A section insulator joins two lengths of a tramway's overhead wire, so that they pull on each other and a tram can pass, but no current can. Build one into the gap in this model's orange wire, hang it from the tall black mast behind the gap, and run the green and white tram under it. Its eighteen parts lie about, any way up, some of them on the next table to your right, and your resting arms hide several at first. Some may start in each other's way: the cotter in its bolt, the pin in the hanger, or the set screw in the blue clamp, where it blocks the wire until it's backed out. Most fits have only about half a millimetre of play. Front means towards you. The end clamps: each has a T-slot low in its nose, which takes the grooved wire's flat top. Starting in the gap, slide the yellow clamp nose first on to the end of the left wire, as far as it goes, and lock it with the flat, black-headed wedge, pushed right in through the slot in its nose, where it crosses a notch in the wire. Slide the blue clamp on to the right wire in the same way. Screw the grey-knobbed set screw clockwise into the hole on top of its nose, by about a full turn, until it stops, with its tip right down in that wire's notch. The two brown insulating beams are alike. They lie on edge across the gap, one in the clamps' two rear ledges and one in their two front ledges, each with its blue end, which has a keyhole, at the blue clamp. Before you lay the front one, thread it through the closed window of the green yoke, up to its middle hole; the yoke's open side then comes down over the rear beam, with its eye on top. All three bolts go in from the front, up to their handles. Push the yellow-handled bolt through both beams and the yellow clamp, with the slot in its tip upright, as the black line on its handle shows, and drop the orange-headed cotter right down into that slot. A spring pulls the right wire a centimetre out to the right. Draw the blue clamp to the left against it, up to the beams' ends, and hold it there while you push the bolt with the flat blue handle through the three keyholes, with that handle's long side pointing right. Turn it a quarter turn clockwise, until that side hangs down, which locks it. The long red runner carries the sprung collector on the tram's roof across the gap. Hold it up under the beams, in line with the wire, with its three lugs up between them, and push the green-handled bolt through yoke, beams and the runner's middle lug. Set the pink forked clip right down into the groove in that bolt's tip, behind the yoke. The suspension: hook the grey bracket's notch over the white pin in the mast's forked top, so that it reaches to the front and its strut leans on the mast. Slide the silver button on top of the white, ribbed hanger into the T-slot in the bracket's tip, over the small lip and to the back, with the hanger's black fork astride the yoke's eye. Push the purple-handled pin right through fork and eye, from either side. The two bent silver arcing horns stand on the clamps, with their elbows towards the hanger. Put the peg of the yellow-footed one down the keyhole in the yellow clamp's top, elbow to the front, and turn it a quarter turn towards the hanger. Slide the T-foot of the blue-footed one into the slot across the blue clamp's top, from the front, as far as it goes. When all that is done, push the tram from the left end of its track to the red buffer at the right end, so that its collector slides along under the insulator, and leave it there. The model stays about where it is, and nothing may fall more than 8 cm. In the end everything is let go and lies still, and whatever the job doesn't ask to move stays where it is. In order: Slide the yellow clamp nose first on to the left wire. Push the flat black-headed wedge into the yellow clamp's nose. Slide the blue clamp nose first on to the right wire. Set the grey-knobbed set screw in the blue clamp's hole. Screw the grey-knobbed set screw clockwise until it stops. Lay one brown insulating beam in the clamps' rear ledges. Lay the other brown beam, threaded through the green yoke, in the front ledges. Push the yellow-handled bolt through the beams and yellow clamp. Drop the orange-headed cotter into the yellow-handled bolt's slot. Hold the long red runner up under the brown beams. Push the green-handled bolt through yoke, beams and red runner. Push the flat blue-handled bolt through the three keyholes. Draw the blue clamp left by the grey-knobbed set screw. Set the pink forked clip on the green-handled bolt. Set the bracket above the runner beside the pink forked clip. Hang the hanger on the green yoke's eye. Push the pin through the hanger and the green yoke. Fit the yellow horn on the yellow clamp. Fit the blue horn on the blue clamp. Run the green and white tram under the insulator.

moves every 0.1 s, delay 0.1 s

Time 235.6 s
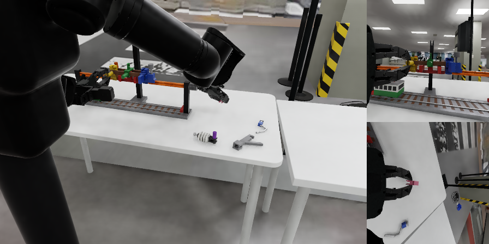C531 R547625515542571556580500440017e515545401 L420594519527499596499600501015e336567428

L503501500
L502501500
L502501500
L503501500
L503501500
L502501500
L502501500
L503501500
L503501500
L502501500
L502501500
R499496494502499497490 L502501500499500500516
R499491488504498494490 L503501500499500500516
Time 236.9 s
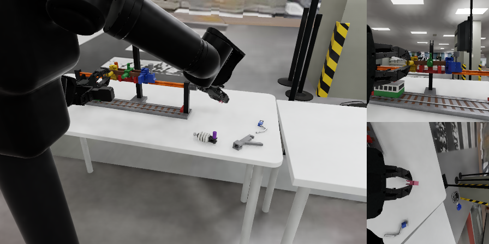C531 R547623515544569557580499440017e517545397 L421594519527500596499600501017e336567429

R492487480506496490490 L502500500500501500512
R487483476508494487490 L500499501500500501506
R479483473510490485490 L496499492
R476483471511489484490 L496498482
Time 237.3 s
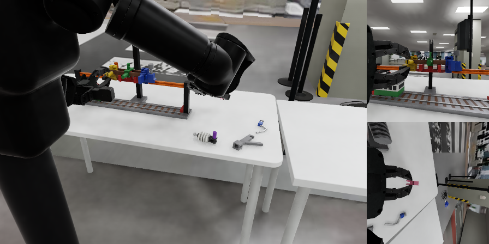C531 R545614506552551569583489445017e522545385 L421594518527500596498600501029e336567429

R472486470510488484490 L496502473499501500500
R470487472509486484490 L497502470498502501500
R470488474509485485490 L511498469493508504505
R470489476509485486490 L524495468487512507505
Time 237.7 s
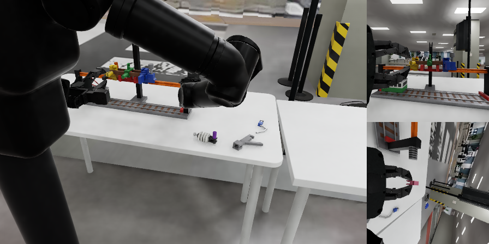C531 R535605496547526585588475459017e526543372 L421596507531507595495600495030e333564430

R469491478508484486490 L539484466484517509500e497470539
R468492480507484486490 L548480461481522510500e504460548
R467492482506483487490 L548480460481522511500
R467493484506482487490 L546478463482522511500
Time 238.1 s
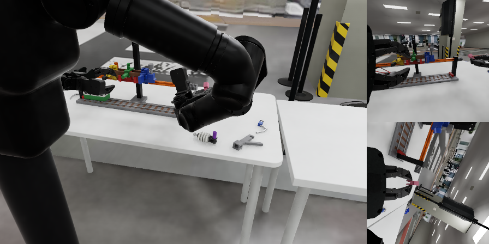C531 R521599489528506596589460477017e528542367 L437592492551539577475592470034e333552444

R466494487505481487490 L542479468484519509500
R465496488504481487490 L535480475487516508500
R463495490504481488490e500500494 L527485482491511505500
R462495491504481489490e499501496 L518486490495507503500
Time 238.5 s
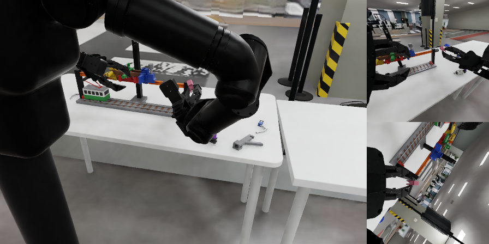C531 R505596484499496600582443499017e529540365 L452586480560560553456580460034e338538456

R462494493504481489490 L509494494497504502500
R460495495503480489490 L503495501e499503498
R459495497502479489490 Le498506496
R459496498502479489490 L499503500
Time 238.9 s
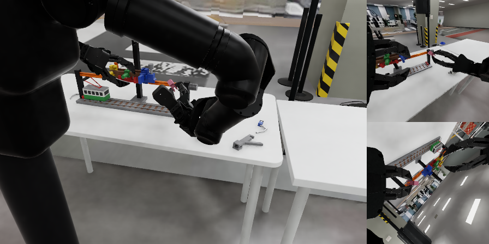C531 R488594482468494595569430519017e529540366 L454585478561562549453578460034e339536457

R460496500502480490490
R459497501501481490490
R464497502501485492490
R469497503501487494490
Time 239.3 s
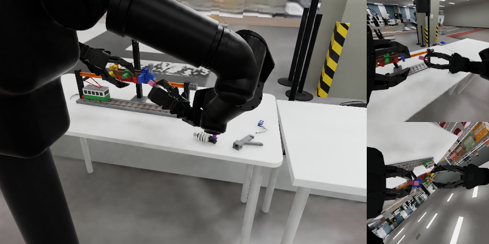C531 R472593482444499583551421534017e529540370 L454585478561562549453578460034e339537457

R476499502500490496490
R484499503500494498490
R491500501500497499490
R495500500 Le498505497
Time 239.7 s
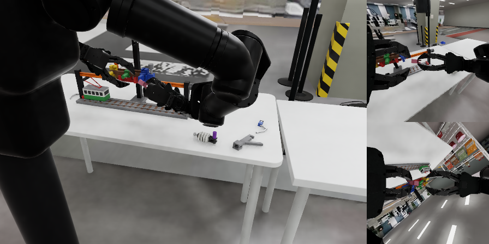C531 R465593483436501577544419538017e528541373 L454585478561562549453578460034e339537456

R498501499 Le498505497
R498501499 L499502499
R498500499
R498500499
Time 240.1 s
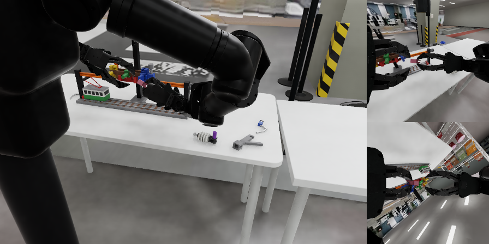C531 R465593483436502576544419538017e528541373 L454585478561562549453578459034e339538456

hold
hold
hold
hold
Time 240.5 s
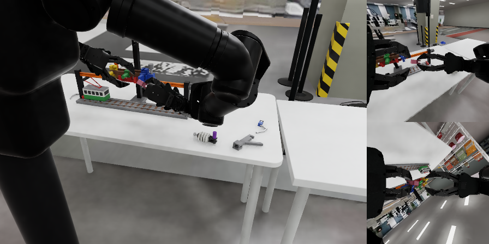C531 R465593482435502576543419539017e528541373 L454585478561562549453578460034e339538456

L504502504
L508504509502500500500
L510506511
L509507508502499501500
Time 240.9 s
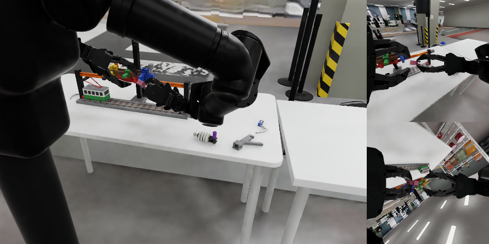C531 R464593482435502576543419539017e528541373 L456586481561561550453579461034e340539456

L506505506
L505505504
L504505505
L505505503
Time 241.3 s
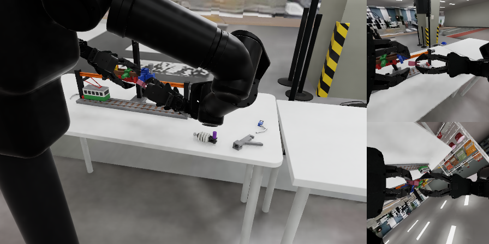C531 R464593482435502576543419539017e528541373 L459588483560561552452579462034e343539456

L505504504
L505505504
L504504503
L502502501500500500466
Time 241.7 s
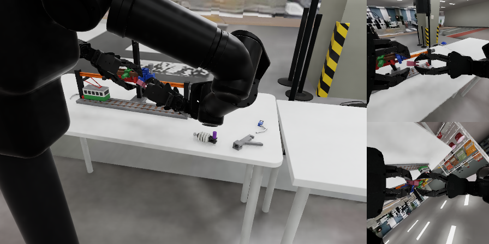C531 R464593482435502576543419539017e528541373 L460590484560561552452579462034e344540455

L501500500500500500466
L501500500500500500475
L501499500500500500484
L501499500500500500484
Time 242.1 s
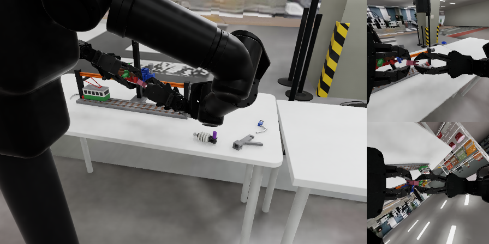C531 R465593483435502576544419539017e528541373 L460590484560562551452579461017e344540455

L501499500500500500484
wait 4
R499500500500500500517
R499500500500500500517
R500500500500500500514
R502501501500500500507
R502501501
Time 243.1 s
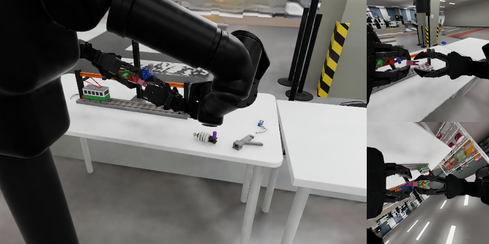C531 R464593482435501576544419539032e528541373 L461590484560561551452579461017e345540456

R502500501
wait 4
R507500494
R512500486
R517501481
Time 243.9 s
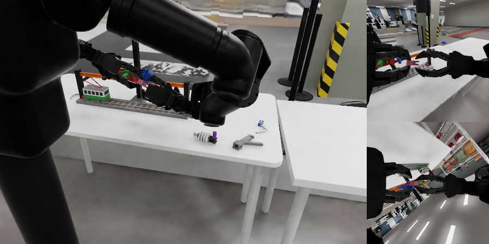C531 R467593480435501576543419538032e529540372 L460590484560561552452579461017e344540456

R517500479
R512490492500500498500
R507481506500501495500
R504466529501501493500
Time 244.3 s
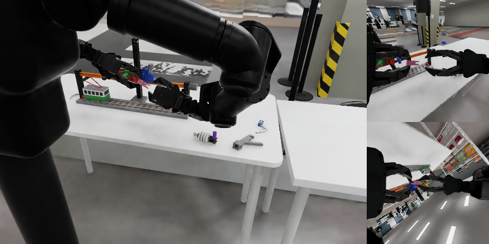C531 R472590477436505576540417539032e532534369 L460590484560561552452579461017e344540456

R502458545502501491500
R503455557502503489500 L491494503501501500490
R505458561501505489500 L482488506501502501490
R506464566500506490500 L469477512502504502490
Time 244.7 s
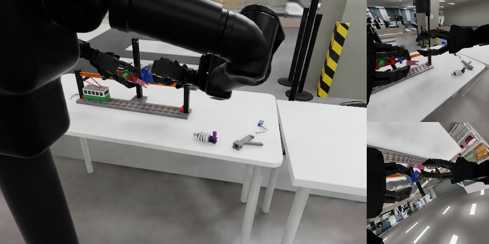C531 R475576498441516579528412539032e532531374 L456588486560562551451579462017e338537456

R507471568499506490500 L462468515504506503490
R510484569496508492500e483518539 L453460522506507504490
R512494570494510493500e477520544 L450457522506508505490
R509514564491510496500 L447456527508509507490
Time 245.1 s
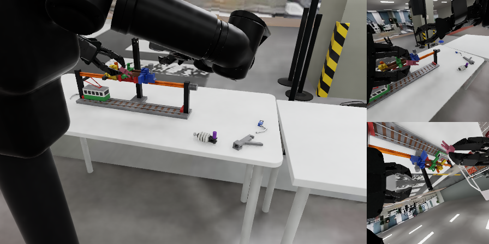C531 R478572525453529583521412543032e526535389 L437576493561563548442577472017e318524454

R508528560490510497500 L449457528510510509490
R503545547489509499500 L451462533511511512490
R498552537488508501500 L454466536512512515490
R497550524489505501500 L466476539514510517490
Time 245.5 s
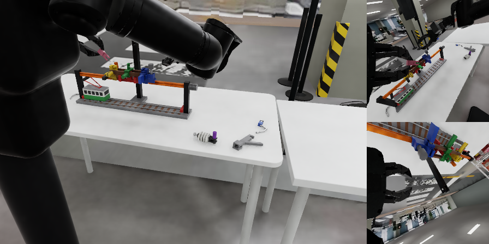C531 R479588546463543582526420554032e513541406 L417562503558567546426567495017e302509447

R497542516492504501500 L478485539514509517490
R499531509495503501500 L497501533512508519490
R497523505497501501500 L507508533513507520490
R500511503 L526518527512507520490
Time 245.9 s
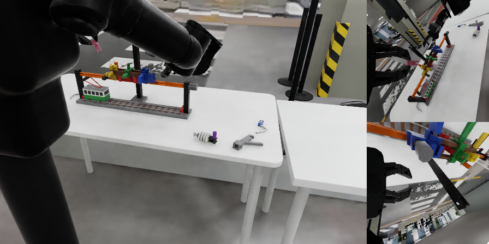C531 R478601550465549580529425559032e503543415 L415560518545571554411543518017e308503451

R501503502 L533524529512504521490
L544528523510503520490
R498499501 L546529521510502518490
L542525516508501514490
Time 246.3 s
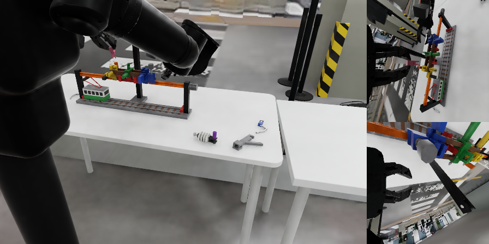C531 R478602550466550580529425560032e502543416 L432571528528572564405512527017e331503462

L535523510505499510490
L525516507503499506490
L518512504502500504490
L507506504
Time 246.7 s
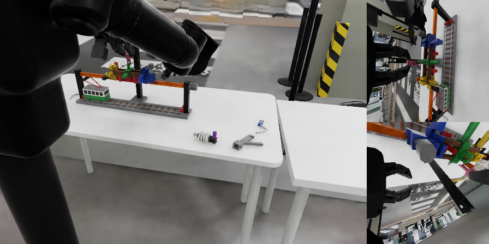C531 R478602550466550580529425559032e501543416 L443578530520571568404501528017e350505465

L502503501
hold
hold
hold
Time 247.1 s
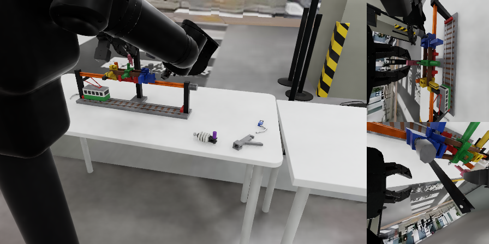C531 R478602551466550580529425559032e501543417 L444578531519571568404500528017e352505465

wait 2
L501502500
L502503500498500499490
L502504500
L502503501
L502503500
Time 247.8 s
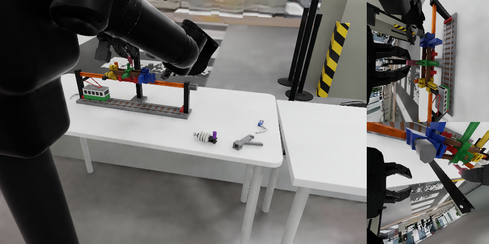C531 R478602551466550580529425559032e501543417 L444580531520572567404501527017e352506465

L501503500
L501503500
L501504500
L501504500
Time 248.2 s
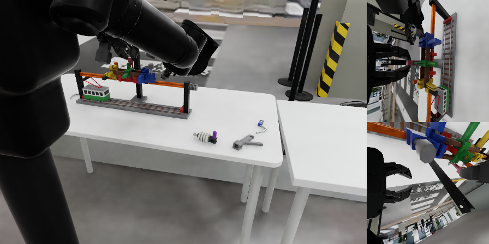C531 R478602551466550580529425559032e501543417 L444581531520572567404501528017e353507465

L500504500
L500504500
L501505500e500509499
L501505500e500509499
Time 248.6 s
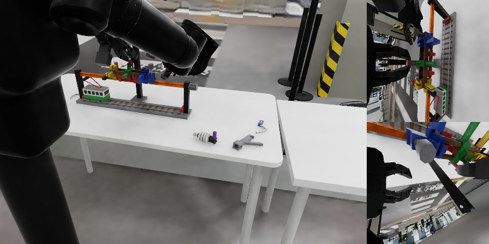C531 R478602551466550580529425559032e501543417 L444583531520571567404500528017e353508465

L500505499
hold
hold
hold
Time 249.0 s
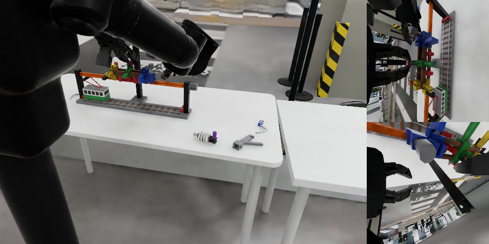C531 R478602551466550580529425559032e501543417 L444585531520572567404501528017e353510465

hold
L500501500
L500502500501500499490
L500504500
L500506499
L500506499
L500505499
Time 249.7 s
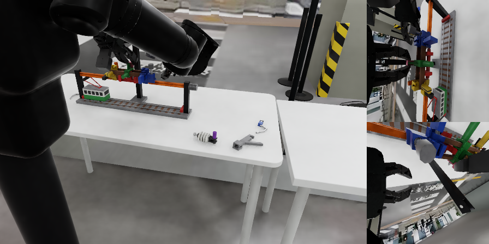C531 R478602551466550580529425559032e501543417 L444586531521571567404502528017e353511465

L500503499
hold
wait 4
R504493493501500502505 L500501500500501499514
R508486486502499504505 L500501500500501499510
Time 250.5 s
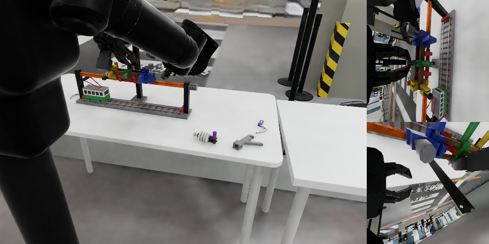C531 R477601550465549580530425559033e504543414 L444587531521571568404502528017e353512465

R518478475505499509500 L499501500500500500507
R522472466506499512500
R529473455506500515500 L499493494
R530472449508501519500 L497486488
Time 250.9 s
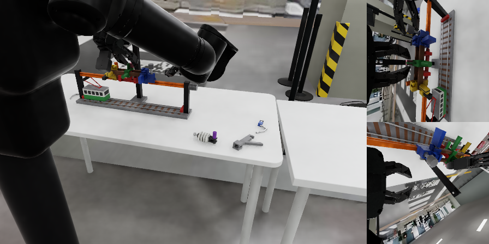C531 R486590537457535583542426553037e515544400 L443587529521571567404501528025e351511465

R534480445506504521500 L495480485500499498500
R535486443505506521500 L495479484499499496500
R535493442504509522500 L488483487496495489500
R536499441502511523500 L483485491494490483500
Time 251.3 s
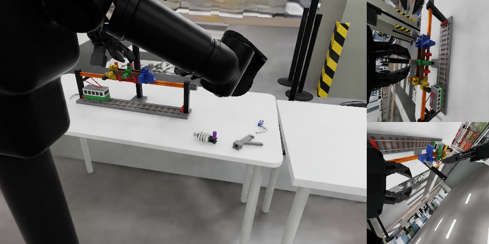C531 R501581514457512590569440541037e526542379 L440580524523571567403509524025e342511464

R535508440500513522500 L475490490491486477500
R534513441499516522500 L473493487489484473500
R532522442497518521500e504491459 L469495488489483472500
R531527443495520520500e502491464 L471494488489483471500
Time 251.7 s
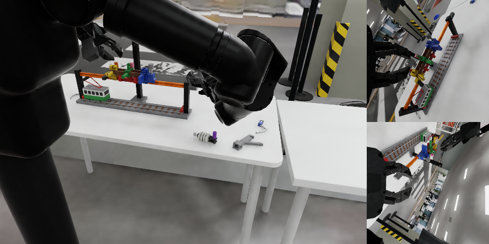C531 R517584491478500598592466520037e529538361 L428576521534570563411546498025e325518458

R531531444494522519500 L470496488488483471500
R529534446494522517500 L469496488488483471500
R527540449493523515500 L469497489489483471500
R526543450491525514500 L469497490489483471500
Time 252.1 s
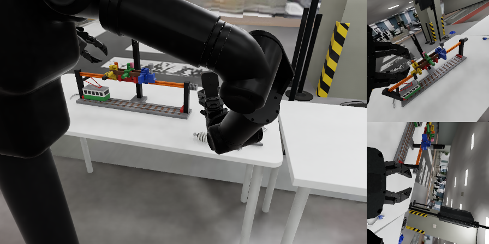C531 R532597470513506599599491488037e529537351 L415575516547563562442575467025e307525447

R525545452491525512500 L468499489489482472500
R523546454491525511500 L467499491489482472500
R522546458491524509500 L468501490489483472500
R520545462491522507500 L465500493490482472500
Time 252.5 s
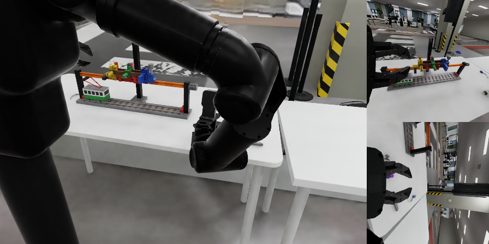C531 R543616451546522586588502452037e526540346 L402576512555553565489582444025e294528433

R516539470492518505500 L466502492490482472500
R513533477494514503500 L465503493490482472500
R510523485496510502500 L465506494490482473500
R507517490497507501500 L463510495489482474500
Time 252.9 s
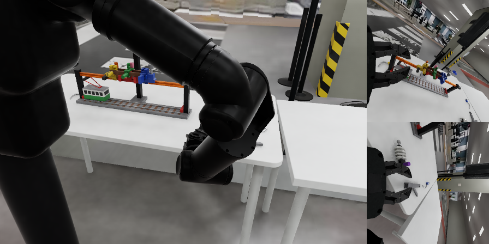C531 R548630440562533571575501434037e522546344 L389577508557539572538566435025e284523420

R504507497499503500500 L464513493488482473500
R502502500 L463514493489482473500
R502499501 L464518491489483474500
L465520490489484476500
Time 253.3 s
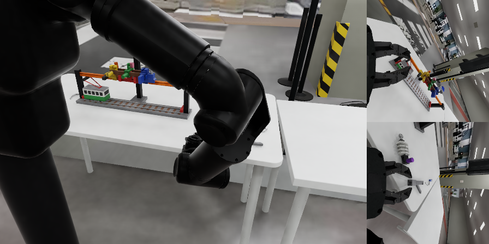C531 R549632439564534569573500432037e520548344 L376581506551529581575531441025e280518414

L471518492490487480500
L476515493492489484500
L484510495495492488500
L489509496496494492500
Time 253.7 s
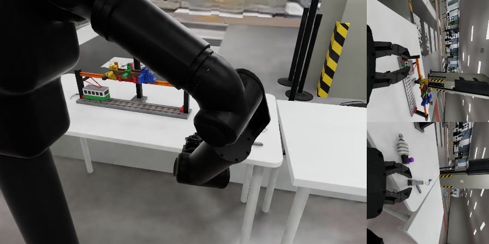C531 R550632439564534569573500432037e520548344 L366586503545526585588504453025e280519411

L493505499498497496500
L497502500
hold
hold
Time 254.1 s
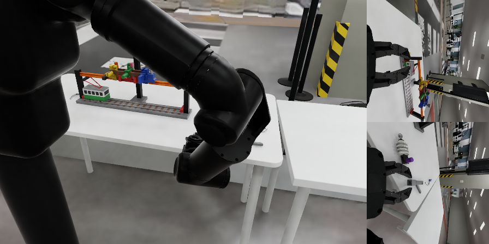C531 R550631439564533569573500432037e520548344 L365587502544526586589500455025e280520411

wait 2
R505503506
R511506513
R514507515
R514506514
R512506511
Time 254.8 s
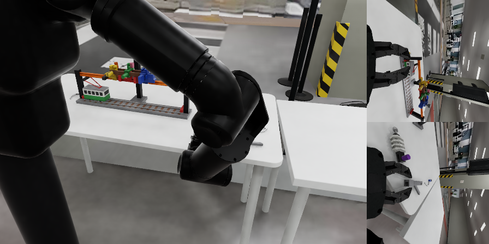C531 R554634445564534569574500432037e519550346 L365587502544526586589500455025e280520411

R510505509
R505503505499501500462
R502501501499501500462
R500501500500500500471
